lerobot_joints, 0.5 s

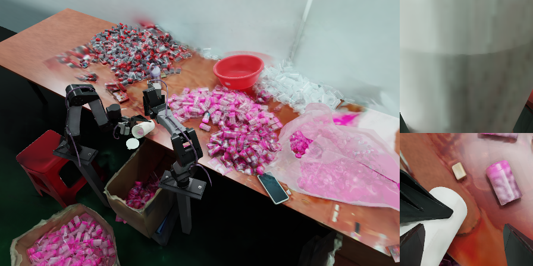R joints 48 68 55 -20 12 15, 257 -67 203, 70 47 -54, 49 -86 -11, 55. L joints -39 114 24 82 49 59, 237 -17 66, 3 -100 -9, -60 5 -80, 63. Camera -550 -580 1155, 60 19 -78, 31 -95 0
{"right_j1.pos": 48.5, "right_j2.pos": 67.9, "right_j3.pos": 55.0, "right_j4.pos": -20.5, "right_j5.pos": 12.3, "right_j6.pos": 15.2, "right_grip.pos": 64, "left_j1.pos": -39.2, "left_j2.pos": 114.0, "left_j3.pos": 24.2, "left_j4.pos": 82.5, "left_j5.pos": 48.7, "left_j6.pos": 58.6, "left_grip.pos": 72}

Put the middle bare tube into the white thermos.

{"right_j1.pos": 32.8, "right_j2.pos": 77.1, "right_j3.pos": 32.7, "right_j4.pos": 18.0, "right_j5.pos": -13.6, "right_j6.pos": -4.6, "right_grip.pos": 65, "left_j1.pos": -39.2, "left_j2.pos": 114.0, "left_j3.pos": 24.2, "left_j4.pos": 82.5, "left_j5.pos": 48.7, "left_j6.pos": 58.6, "left_grip.pos": 26}
